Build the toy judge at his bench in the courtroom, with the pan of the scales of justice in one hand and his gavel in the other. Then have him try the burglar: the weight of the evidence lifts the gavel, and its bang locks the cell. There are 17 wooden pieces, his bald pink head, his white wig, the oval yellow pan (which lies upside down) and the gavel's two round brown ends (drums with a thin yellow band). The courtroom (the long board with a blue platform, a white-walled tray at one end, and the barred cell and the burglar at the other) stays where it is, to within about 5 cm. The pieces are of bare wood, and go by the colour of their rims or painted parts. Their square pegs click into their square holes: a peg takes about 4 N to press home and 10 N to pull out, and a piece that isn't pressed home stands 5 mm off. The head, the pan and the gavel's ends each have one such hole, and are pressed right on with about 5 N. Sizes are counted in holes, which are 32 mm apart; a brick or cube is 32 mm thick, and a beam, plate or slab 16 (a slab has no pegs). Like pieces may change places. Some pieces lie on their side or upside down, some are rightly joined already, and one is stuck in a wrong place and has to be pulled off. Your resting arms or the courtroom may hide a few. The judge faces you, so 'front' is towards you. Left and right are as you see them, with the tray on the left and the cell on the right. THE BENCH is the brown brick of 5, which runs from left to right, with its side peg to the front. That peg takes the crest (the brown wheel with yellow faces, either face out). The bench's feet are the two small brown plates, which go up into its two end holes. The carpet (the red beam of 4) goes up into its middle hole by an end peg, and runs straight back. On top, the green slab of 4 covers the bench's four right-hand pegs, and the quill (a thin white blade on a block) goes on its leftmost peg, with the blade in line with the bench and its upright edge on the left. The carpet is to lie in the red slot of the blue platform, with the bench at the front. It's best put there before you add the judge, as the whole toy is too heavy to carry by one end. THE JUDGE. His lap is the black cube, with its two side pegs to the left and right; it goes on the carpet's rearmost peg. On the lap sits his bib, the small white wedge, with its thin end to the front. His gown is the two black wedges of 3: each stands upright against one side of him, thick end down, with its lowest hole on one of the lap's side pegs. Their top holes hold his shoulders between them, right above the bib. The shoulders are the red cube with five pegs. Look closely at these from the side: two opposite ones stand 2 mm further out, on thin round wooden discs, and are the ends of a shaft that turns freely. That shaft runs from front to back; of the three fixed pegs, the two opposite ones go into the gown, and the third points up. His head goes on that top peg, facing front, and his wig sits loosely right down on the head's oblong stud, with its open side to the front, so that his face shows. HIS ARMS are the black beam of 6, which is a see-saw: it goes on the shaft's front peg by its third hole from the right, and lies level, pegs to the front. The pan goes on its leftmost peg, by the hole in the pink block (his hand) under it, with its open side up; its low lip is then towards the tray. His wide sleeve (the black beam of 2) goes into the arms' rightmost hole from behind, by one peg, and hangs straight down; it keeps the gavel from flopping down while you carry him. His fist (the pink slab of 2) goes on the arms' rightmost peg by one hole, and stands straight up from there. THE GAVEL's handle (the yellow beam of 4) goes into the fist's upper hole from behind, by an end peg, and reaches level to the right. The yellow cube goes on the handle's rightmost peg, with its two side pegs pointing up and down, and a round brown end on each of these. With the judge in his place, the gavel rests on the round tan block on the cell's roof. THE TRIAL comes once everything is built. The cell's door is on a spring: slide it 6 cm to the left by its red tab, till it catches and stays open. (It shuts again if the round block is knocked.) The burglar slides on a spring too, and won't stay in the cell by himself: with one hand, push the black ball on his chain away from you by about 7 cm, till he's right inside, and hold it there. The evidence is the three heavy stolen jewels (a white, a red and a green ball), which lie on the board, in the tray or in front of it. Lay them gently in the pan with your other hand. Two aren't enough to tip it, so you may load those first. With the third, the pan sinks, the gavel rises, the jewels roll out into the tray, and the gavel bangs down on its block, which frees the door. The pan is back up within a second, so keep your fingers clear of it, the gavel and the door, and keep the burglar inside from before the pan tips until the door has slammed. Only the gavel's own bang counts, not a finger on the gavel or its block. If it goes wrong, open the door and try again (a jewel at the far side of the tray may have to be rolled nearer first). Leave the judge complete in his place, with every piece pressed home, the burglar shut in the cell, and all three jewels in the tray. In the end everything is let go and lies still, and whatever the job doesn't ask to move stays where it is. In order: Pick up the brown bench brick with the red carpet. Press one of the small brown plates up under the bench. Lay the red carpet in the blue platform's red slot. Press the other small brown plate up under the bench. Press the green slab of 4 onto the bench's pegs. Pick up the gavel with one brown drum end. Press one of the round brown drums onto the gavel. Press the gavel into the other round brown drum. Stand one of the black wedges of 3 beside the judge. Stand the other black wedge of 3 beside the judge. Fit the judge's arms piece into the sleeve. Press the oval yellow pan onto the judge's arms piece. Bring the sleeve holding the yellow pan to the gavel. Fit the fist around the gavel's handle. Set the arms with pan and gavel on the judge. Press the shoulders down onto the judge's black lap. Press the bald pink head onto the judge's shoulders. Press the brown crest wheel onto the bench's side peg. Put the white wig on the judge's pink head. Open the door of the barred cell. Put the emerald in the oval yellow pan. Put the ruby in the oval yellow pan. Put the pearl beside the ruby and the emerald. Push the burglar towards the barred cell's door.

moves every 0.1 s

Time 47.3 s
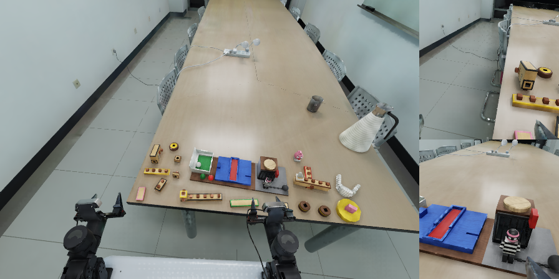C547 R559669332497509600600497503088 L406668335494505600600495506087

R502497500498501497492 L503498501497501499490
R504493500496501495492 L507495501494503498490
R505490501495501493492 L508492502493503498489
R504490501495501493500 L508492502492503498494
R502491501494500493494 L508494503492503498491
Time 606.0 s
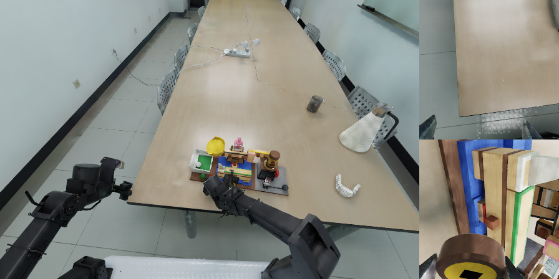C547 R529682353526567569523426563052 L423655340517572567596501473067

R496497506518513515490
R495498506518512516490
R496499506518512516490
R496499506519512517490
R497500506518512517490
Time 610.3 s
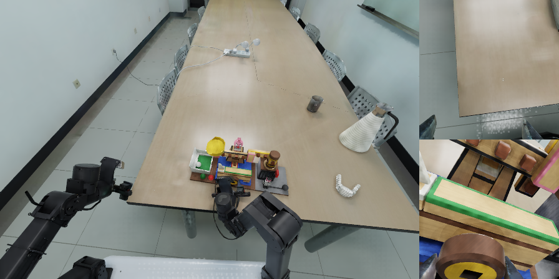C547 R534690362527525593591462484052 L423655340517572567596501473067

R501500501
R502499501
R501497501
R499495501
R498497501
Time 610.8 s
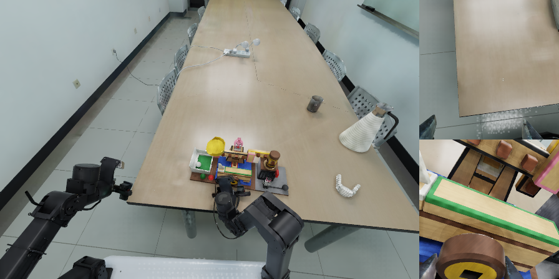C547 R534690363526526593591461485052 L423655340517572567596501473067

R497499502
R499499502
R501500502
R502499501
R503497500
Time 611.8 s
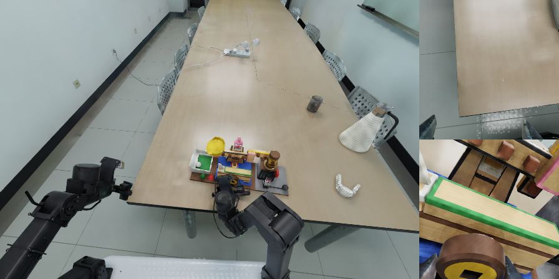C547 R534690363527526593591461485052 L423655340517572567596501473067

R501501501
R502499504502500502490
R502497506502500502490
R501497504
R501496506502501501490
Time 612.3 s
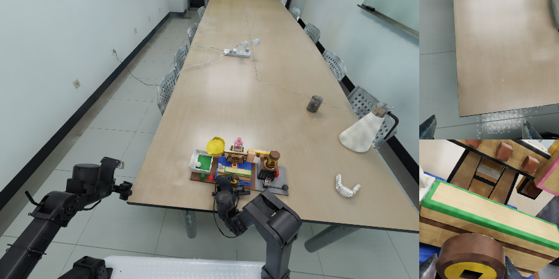C547 R534690364526525593591462484052 L423655340517572567596501473067

R501495508
R501494507
R501494505503501501490
R501494504503501502490
R500494504503500502490
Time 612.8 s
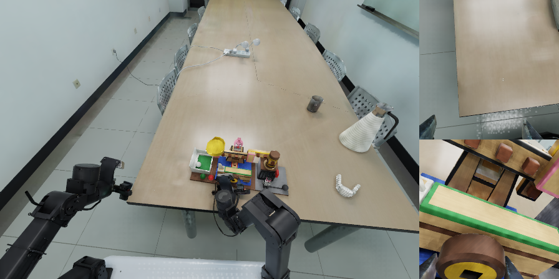C547 R534690365527525593591462484052 L423655340517572567596501473067

R499494504503500502490
R500494504503500502490
R500494504503500502490
R500494504502500502490
R500494504502500502490
R500494504
R500495504
R500495504
R500494504
R500494504
R500494504
R500496503
R500498501501500501490
R500498501501500500490
R500499500500501500490
hold
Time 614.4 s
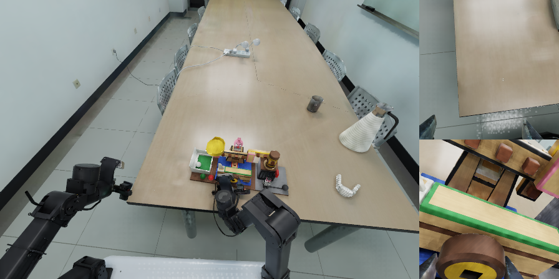C547 R534690365527524593591462484052 L423655340517572567596501473067

hold
R501499501500501500522
R501499501500501500522
R501500500500500500518
R502501499
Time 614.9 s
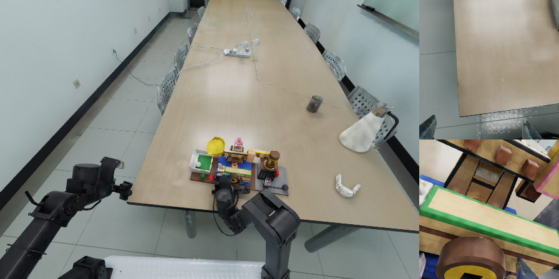C547 R534690365528524593591462483072 L423655340517572567596501473067

hold
hold
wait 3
R496497489
R493494477
R491493468500501500516
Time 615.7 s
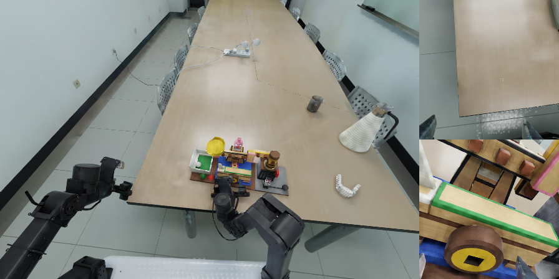C547 R532688360526524594591462484075 L423655340517572567596501473067

R492493465499502500516
R494495469499502500509
R514480485496504499500
R532465498494506499500
R543459502493506499500
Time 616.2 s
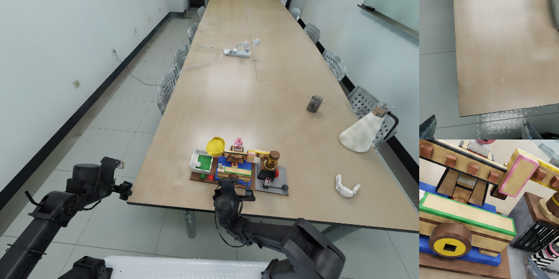C547 R537675352531526592591464480087 L423655340517572567596501473067

R545465500491504498500
R548469495490504497500
R548470491490503497500
R543479489491503498500
R536487491491503499500
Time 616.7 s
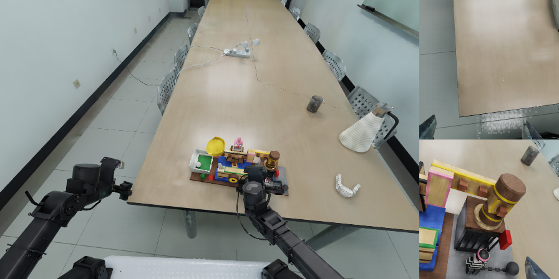C547 R560659350538535586590463475087 L423655340517572567596501473067

R532492493491503500500
R523493495494502500500
R524495498494503501500
R530496500493504503500
R536495501493506504500
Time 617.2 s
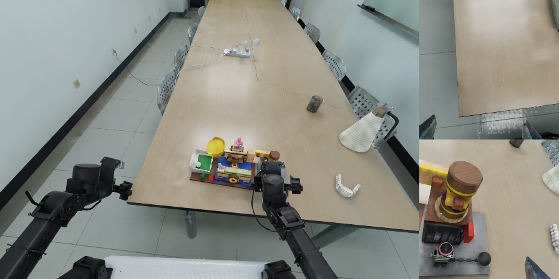C547 R575655348543543579589464471087 L423655340517572567596501473067

R524498501494503503500
R523502504494503503500
R530503507494504505500
R536503508494506506500
R524503506496504504500
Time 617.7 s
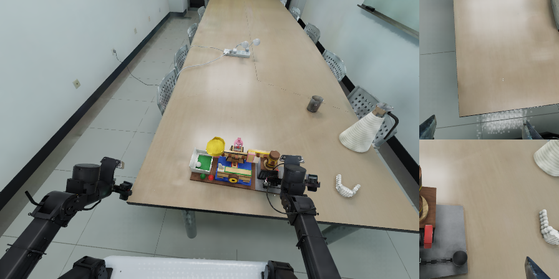C547 R589655350547552571588468465087 L423655340517572567596501473067

R523506507496503504500
R529508509497504505500
R535508510497505506500
R523505508498503504500
R523505507499502504500
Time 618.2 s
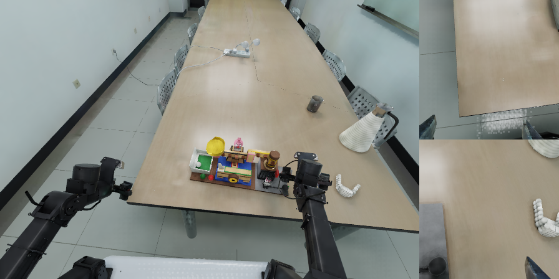C547 R603659353548559565587473460087 L423655340517572567596501473067

R529508507499503505500
R536510507499505506500
R524507506500503504500
R524507504500502504500
R529508503501503505500
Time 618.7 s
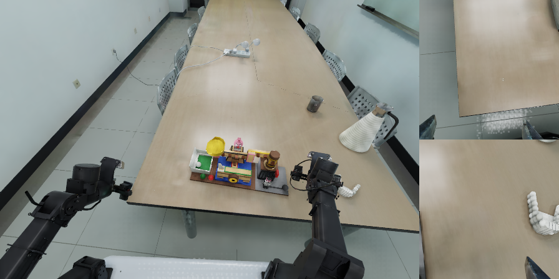C547 R615663355547564561587479455087 L423655340517572567596501473067

R536511501500505505500
R525508502500503504500
R524508501501502504500
R528509499502502504500
R535512496501504505500
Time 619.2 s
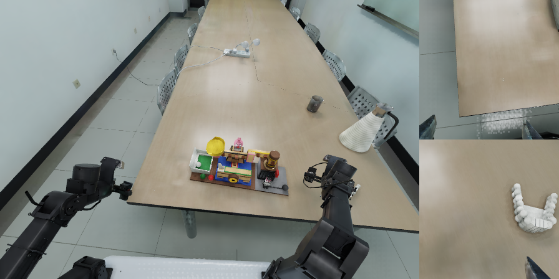C547 R632670353547568556583486447087 L423655340517572567596501473067

R524508498501502503500
R523509497501502503500
R527511495502502504500
R534514491502504505500
R524509495502503504500
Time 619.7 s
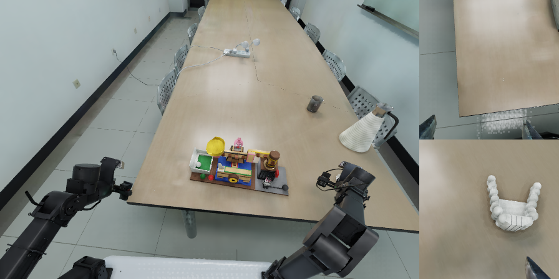C547 R645676349547570554580492441087 L423655340517572567596501473067

R522509495502502503500
R524510493502502504500
R528512489502503504500
R519509493502502503500
R513509501
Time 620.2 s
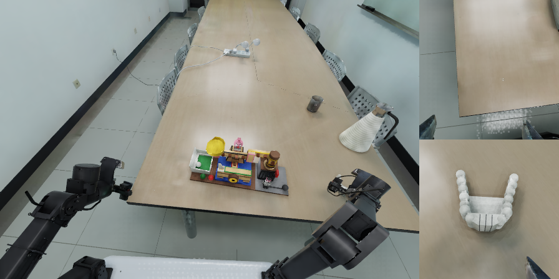C547 R656681344546571553577498436087 L423655340517572567596501473067

R511509505
R511509504501500501500
R510507503
R507504503
R505504504
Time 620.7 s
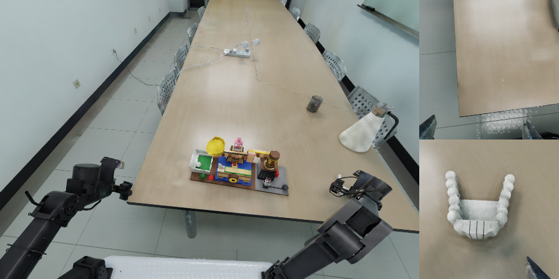C547 R660685345546571553576499436087 L423655340517572567596501473067

R504504506
R504505507
R503505507
R503504506
R502502505
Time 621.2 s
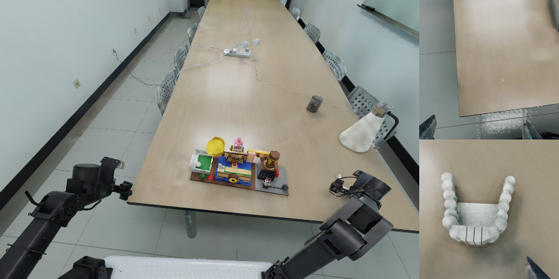C547 R662687347546571553577499436087 L423655340517572567596501473067

R501501504
R500500503
R500500503
R500500502
R500500502
R500500503
R500500502
R500500502
R500500502
R500500502
R499500503
R499501502
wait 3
R504507506
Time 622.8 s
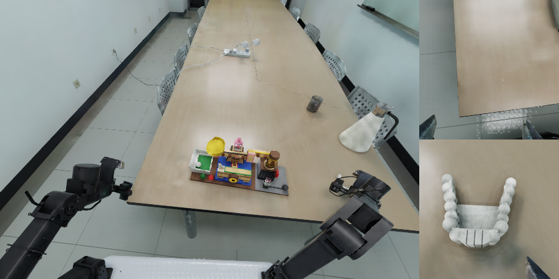C547 R662687347546571554577499436087 L423655340517572567596501473067

R508513511
R506510509
R506507508
R508506508
R507508507
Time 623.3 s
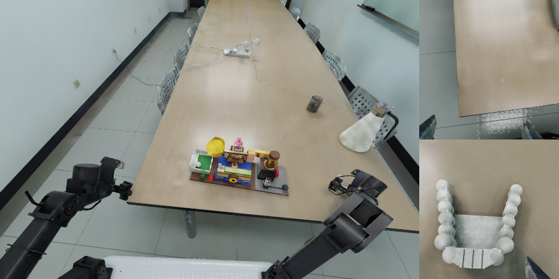C547 R665693352545571554577499437087 L423655340517572567596501473067

R505508506
R505505505
R505505505
R505504503
R505504503
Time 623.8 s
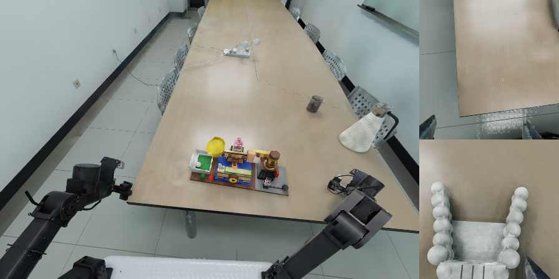C547 R667696354544571554578500437087 L423655340517572567596501473067

R505504503
R503503502
R502501501
R502500501
R502500500
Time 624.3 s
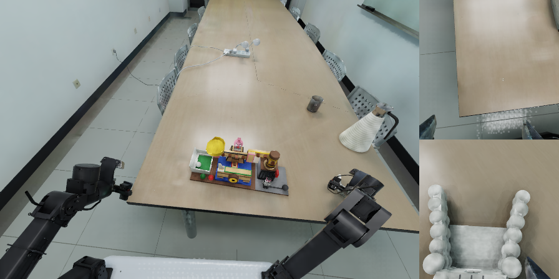C547 R668697355545571554578500437087 L423655340517572567596501473067

hold
hold
hold
R501500500500501500460
R501500500500501500460
R500501500500500500460
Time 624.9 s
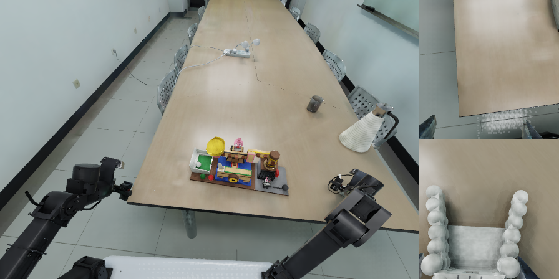C547 R668697355545571554577499436072 L423655340517572567596501473067

R500501500500500500460
R500501500500500500460
R500500500500500500460
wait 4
R500490500
R500480499
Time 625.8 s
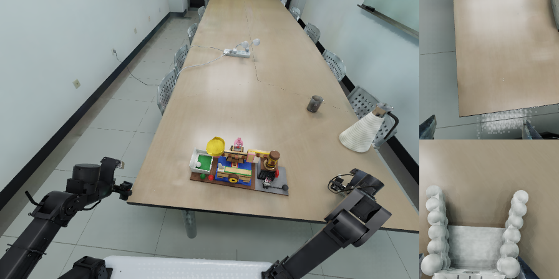C547 R668696355545571554577500436072 L423655340517572567596501473067

R496465502499498499490
R494454505498497498490
R486458516495491494490
R478470524491485492490
R472481526489483491490
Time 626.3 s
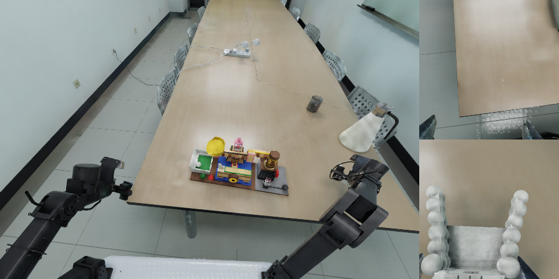C547 R663679363544571555584490446072 L423655340517572567596501473067

R473481523490483490490
R483486513493489493490
R484483513493488492490
R480481516492486491490
R482484513494489493490
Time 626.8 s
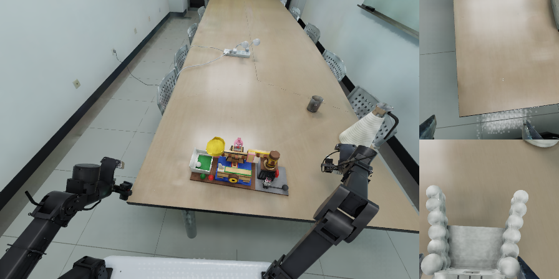C547 R654673372540573556591474468072 L423655340517572567596501473067

R479484514494488492490
R477482514493487491490
R481484511494489492490
R478482512494488492490
R476481511493487491490
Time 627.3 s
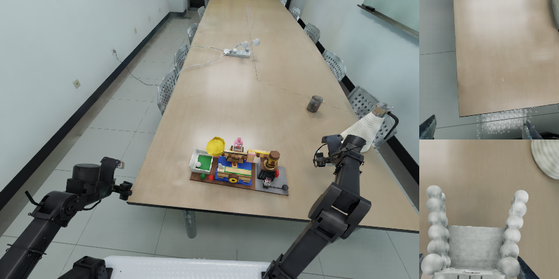C547 R645666379538573556592462487072 L423655340517572567596501473067

R481484509495489493490
R477484510495487492490
R475482510493486490490
R479485507495489492490
R476483508495488492490
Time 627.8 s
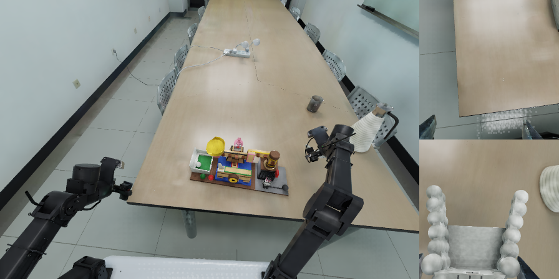C547 R634660385536573558587451509072 L423655340517572567596501473067

R475482507493487490490
R479485506495489492490
R476485505495488492490
R474482504494486490490
R479484503495489492490
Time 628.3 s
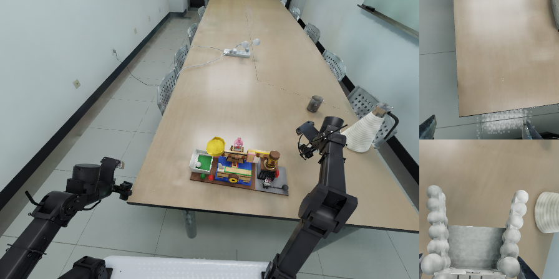C547 R623654389534574559576442529072 L423655340517572567596501473067

R475483504495488492490
R473483503494486490490
R478487502495489492490
R476486501495488492490
R474483499494486490490
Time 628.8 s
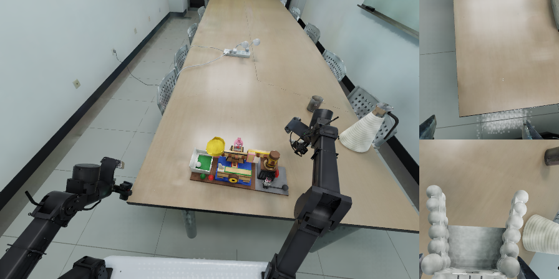C547 R612648392532574559561436547072 L423655340517572567596501473067

R479486499496489492490
R475485499496488491490
R474484498494486489490
R467481498493483487490
R464481497494481487490
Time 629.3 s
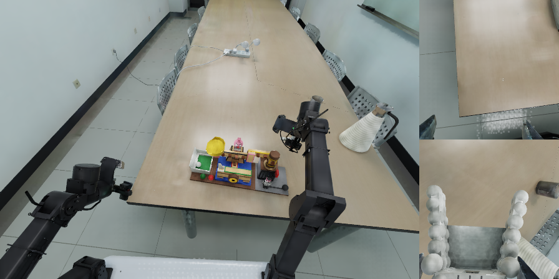C547 R599640394529574561538433564072 L423655340517572567596501473067

R467483495494482487490
R469483494494482486490
R469483493494482486490
R469485492494482486490
R470486491494482486490
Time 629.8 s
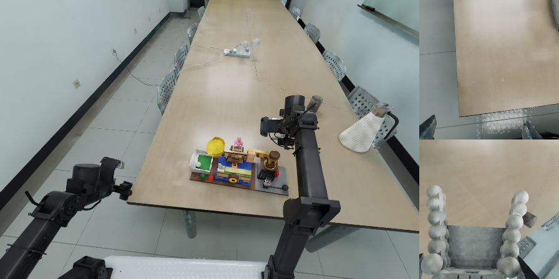C547 R583633393525573563504434575072 L423655340517572567596501473067

R471486491494482485490
R473487491495482485490
R473488490495482485490
R474489491495483486490
R475490491495482486490
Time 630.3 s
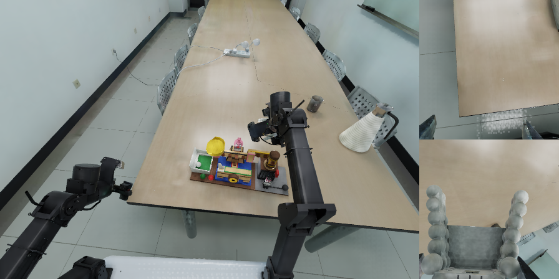C547 R569628390522573565469442575072 L423655340517572567596501473067

R476493491495482485490
R477495491495482485490
R477494493496482485490
R478495494496482485490
R480498495497483484490
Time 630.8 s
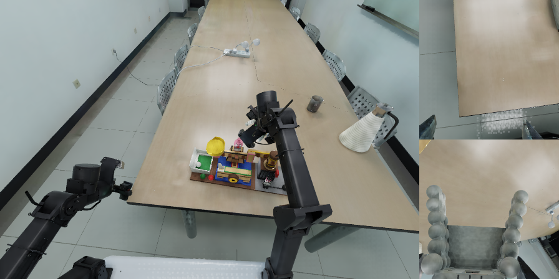C547 R557626389518572567438456565072 L423655340517572567596501473067

R480501496497482484490
R481505501497482484490
R482508506498482485490
R485514509498483485490
R486518511498484486490
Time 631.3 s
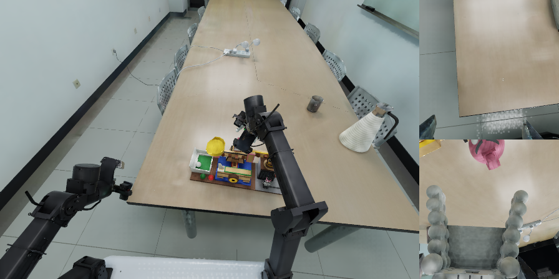C547 R548631391515572568415475545072 L423655340517572567596501473067

R487518511499485486490
R487518510499485486490
R488519509499486487490
R488518508499487488490
R489519507499488489490
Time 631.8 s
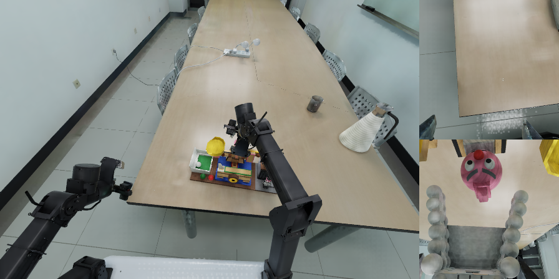C547 R541640395512571569404492525072 L423655340517572567596501473067

R490520506499488489490
R495514504500493493490
R499512502500497496490
R500512501
R501513499
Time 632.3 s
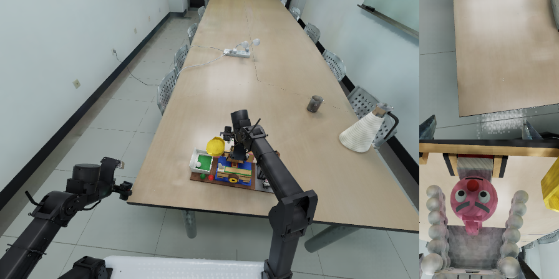C547 R539649396511571569402499518072 L423655340517572567596501473067

R501509499
R501502499
R501500499
R502502498
R502505498
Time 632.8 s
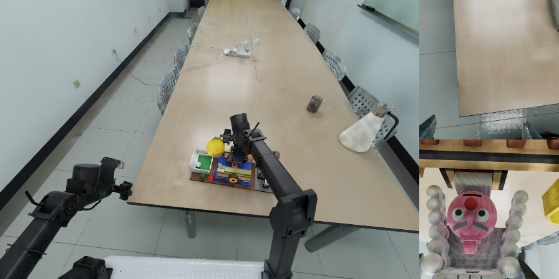C547 R539652396511571569402499518072 L423655340517572567596501473067

R502505499
R502504499
R502501499
R502499499
R502497499
